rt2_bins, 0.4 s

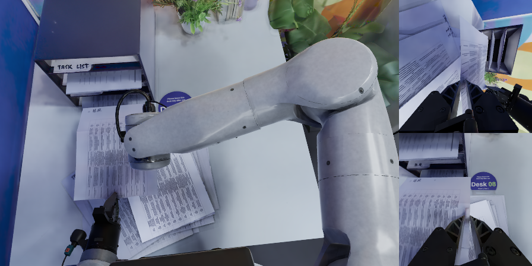R 373 81 150, 41 7 -91, 1 -100 -8, 8. L 222 185 116, 88 -10 -47, 47 -2 88, 9. Camera 95 -14 853, 35 -4 -93, -10 -99 0

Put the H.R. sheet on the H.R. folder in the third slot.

0 159 150 128 128 129 132 255 157 148 129 128 130 132 255
